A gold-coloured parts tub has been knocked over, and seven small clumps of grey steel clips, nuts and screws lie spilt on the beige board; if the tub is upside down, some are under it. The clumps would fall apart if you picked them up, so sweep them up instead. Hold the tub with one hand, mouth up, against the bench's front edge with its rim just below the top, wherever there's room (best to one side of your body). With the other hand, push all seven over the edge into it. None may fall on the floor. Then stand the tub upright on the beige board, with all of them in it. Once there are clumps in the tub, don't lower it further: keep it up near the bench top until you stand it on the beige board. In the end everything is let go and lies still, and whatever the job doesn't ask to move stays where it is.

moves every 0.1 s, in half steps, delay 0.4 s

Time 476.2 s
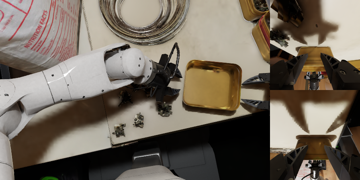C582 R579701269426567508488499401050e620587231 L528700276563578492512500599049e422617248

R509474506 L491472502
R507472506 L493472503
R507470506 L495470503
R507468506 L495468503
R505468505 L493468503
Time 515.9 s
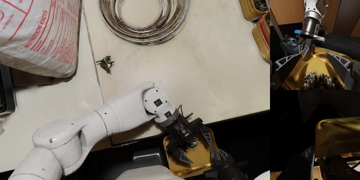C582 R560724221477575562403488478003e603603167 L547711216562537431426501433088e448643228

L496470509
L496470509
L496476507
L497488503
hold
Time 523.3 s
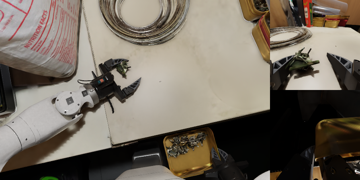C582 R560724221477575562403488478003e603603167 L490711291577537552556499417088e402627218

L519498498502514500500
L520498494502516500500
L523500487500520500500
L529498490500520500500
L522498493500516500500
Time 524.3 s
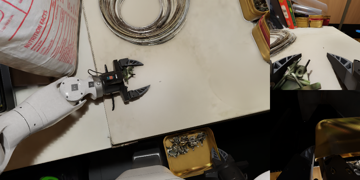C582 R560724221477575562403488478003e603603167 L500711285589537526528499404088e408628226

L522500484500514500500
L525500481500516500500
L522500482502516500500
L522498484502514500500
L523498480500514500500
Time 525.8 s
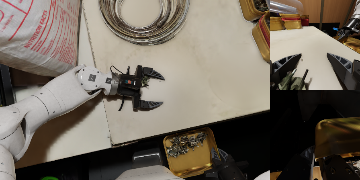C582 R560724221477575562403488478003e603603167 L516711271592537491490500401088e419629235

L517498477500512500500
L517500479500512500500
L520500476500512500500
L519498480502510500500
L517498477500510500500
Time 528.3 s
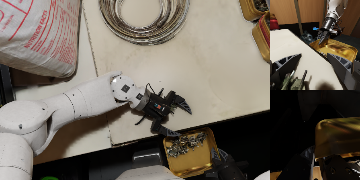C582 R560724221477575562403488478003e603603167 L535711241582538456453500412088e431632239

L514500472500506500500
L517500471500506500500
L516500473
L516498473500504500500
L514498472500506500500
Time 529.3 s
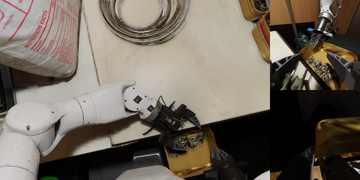C582 R560724221477575562403488478003e603603167 L541711229577538449445500416088e435634239

L516498475
L516500475500504500500
L516500473500506500500
L516498473
L513500476500504500500
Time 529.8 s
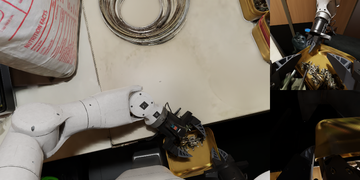C582 R560724221477575562403488478003e603603167 L545711222576537446442500418088e438635238

L508498483
L505486495
L502476502
L498470508
L497470512
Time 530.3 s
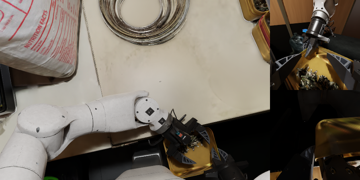C582 R560724221477575562403488478003e603603167 L548711217574537444440500420088e440636238

L499470512
L499470512
L500476510
L498488508
L499496506
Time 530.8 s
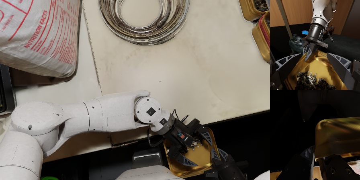C582 R560724221477575562403488478003e603603167 L548705216573537443439500421088e437634239

L499498504
L499498504
L499500504
hold
hold
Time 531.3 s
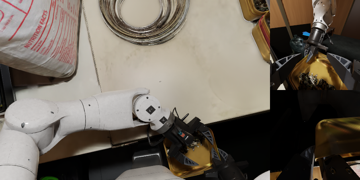C582 R560724221477575562403488478003e603603167 L548702217574537443439500421088e435632240

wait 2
L491494514500498502500e490498500
L466480550497492503500e460490495
L430460595499482506500e421480488
L393442632502476509500e390466478
L365420648504474509500e376452466
L351408645510474510500e379444457
L354408623512478511500e392442451
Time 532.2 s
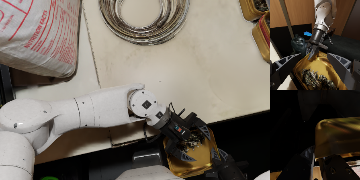C582 R560724221477575562403488478003e603603167 L544698224575538445442498419088e429630239

L375420591512482511500e418448455
L418446554508488508500e448464468
L465476519503496503500e479484485
L493496503
hold
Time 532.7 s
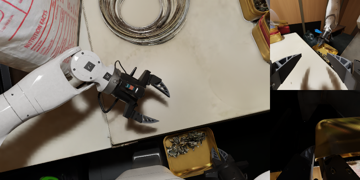C582 R560724221477575562403488478003e603603167 L511678256580547463459498409088e404620231

hold
hold
hold
hold
hold
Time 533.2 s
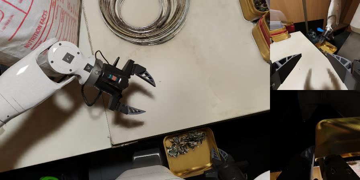C582 R560724221477575562403488478003e603603167 L503674261580550467462500407088e398616228

hold
R500488498
R500476498
R503470497
R503472497
R503474495
R501474494
R502472492
R502476492
R504476491
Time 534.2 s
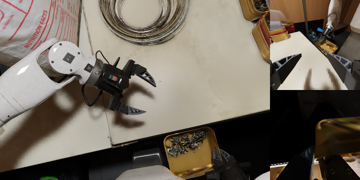C582 R560717221477574563403488478003e605598167 L503674261580550467462500408088e398616228

R504476491
R503474488
R503478488
R503478488498500500497
R503478486
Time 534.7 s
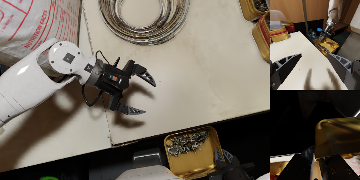C582 R560710222477574563403488478003e608592168 L503674261580550467462500408088e398616228

R503476486
R503480486
R502480490
R501480494
R500480498
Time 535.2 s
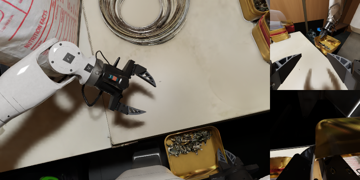C582 R560703223477573564403488479003e609586170 L503674261580550467462500408088e398616228

R503484497
R502492502
R500500510
R497500516
R497502512
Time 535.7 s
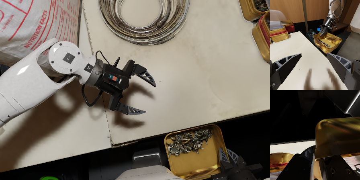C582 R559696224477573565403488479003e611581172 L503674261580550467462500408088e398616228

R499504514
R499508514
R498508518
R499508514
R498508516
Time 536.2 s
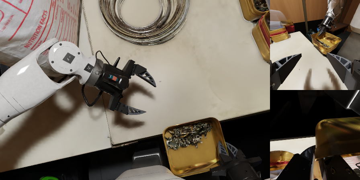C582 R558694230477573564403488479003e612580174 L503674260580550467462500408088e398616228

R497508516
R496508518
R498508516
R498508516
R498508518
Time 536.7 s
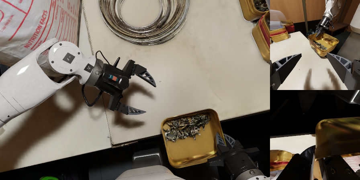C582 R556694237477573564403488479003e613583176 L503674260580550467462500408088e398616228

R498508518
R498508516
R498510516
R498510518
R498510518
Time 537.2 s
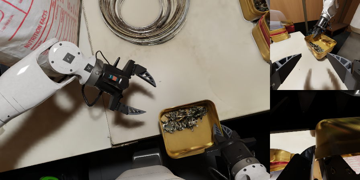C582 R555694244477573564403488479003e614586177 L503674260580550467462500408088e398616228

R498508516
R498508516
R498510518
R498510520
R497510516
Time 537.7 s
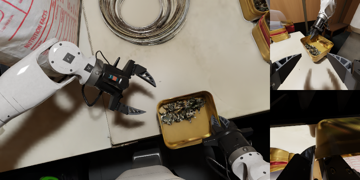C582 R553694251477573564403488479003e614590179 L503674260580550467462500408088e398616228

R497510514
R497512514
R497512516
R497512512
R502512502
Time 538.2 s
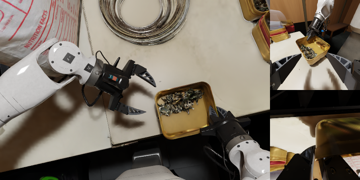C582 R552694258477573564403488479003e615595181 L503674260580550467462500408088e398616228

R502514500
R502518502
R501516504
R502516502
R502516502
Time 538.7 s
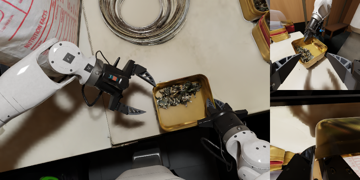C582 R550694264476573565403488478003e614599183 L503674260580550467462500408088e398616228

R504516501
R504516499
R504520493
R505522489
R505524487
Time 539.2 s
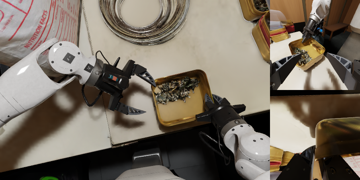C582 R549694268476573565403488478003e614602184 L503674260580550467462500408088e398616228

R505522489
R503522488
R503522488
R505522489
R505522489
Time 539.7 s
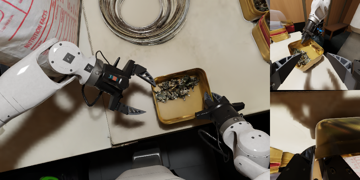C582 R549696269477573564403488478003e614604185 L503674260580550467462500408088e398616228

R505522489
R503522486
R505522487
R505522489
R505520489
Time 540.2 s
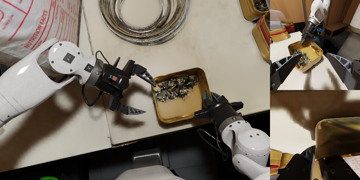C582 R549698270477573565403488479003e613606185 L503674260580550467462500408088e398616228

R503516486
R503514484
R503512486
R503512486
R503512486
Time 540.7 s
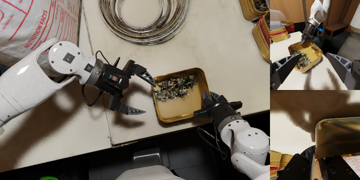C582 R549700270477573565403488479003e612607185 L503674260580550467462500408088e398616228

R504510491
R504506493
R503506495
R503506495
R503506497
R503506497
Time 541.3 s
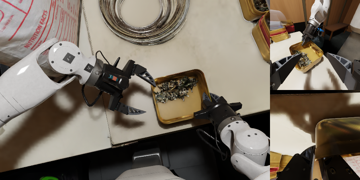C582 R549701269477574564403488478003e612607185 L503674260580550467462500408088e398616228

R503504497
R503504497
R503504497
R501504496
R501504496
R501504496
R501504496
R503502497
R503502497
R500504498
R500504498
R501504496500500502524
R501504496500500502524
R500496502502500500518
R496490507
R496492507
R497496503
R499496504
R501488494
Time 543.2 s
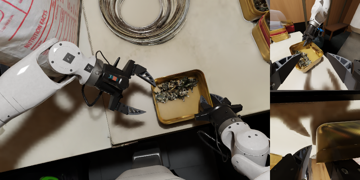C582 R550703267477575563403488479026e612607185 L503674260580550467462500408088e398616228

R505480487
R508478483
R507484489
R507484489500500500508
R507480485500500500508
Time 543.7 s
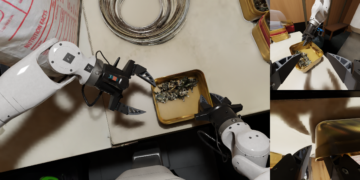C582 R550701267476574563403487478027e613606184 L503674260580550467462500408088e398616228

R506478481
R505484487
R504482493500500500517
R506476493500500500517
R504478493500500500510
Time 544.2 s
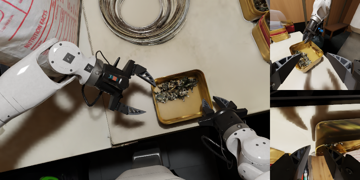C582 R551696264476574563403487478034e615599183 L503674260580550467462500408088e398616228

R503478495500500500520
R501476496500500500519
R501474496500500500530
R503474497498500500521
R502484498498500500511
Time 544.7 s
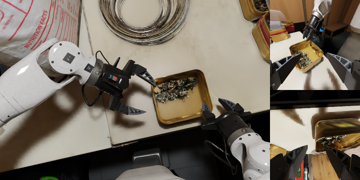C582 R552691261476574563403487478055e616593182 L503674260580550467462500408088e398616228

R500494500
hold
hold
hold
hold
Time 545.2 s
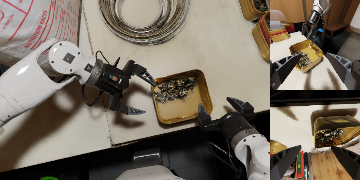C582 R552685261476574563403487478089e616588181 L503674260580550467462500408088e398616228

hold
hold
hold
hold
hold
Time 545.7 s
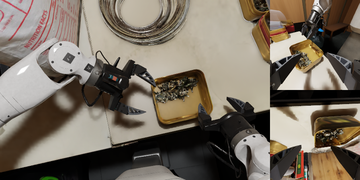C582 R552685261476574563403487478089e616588181 L503674260580550467462500408088e398616228

hold
hold
hold
hold
hold
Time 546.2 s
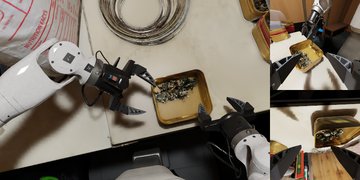C582 R552685261476574563403487478089e616588181 L503674260580550467462500408088e398616228

done
